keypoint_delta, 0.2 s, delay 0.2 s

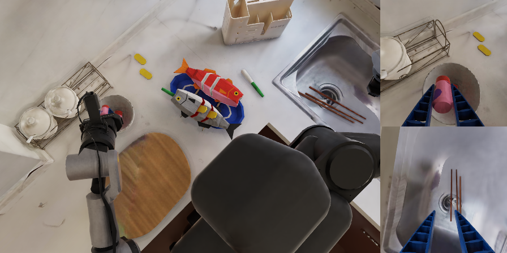R 616 967 345, 32 95 4, -49 20 -85, 34. L -277 955 248, -17 70 69, 97 -1 25, 28. Camera 1240, 0 98 21, 100 0 0

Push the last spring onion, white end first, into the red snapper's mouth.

R500500500502499504498501496 L498508501488502497509501501
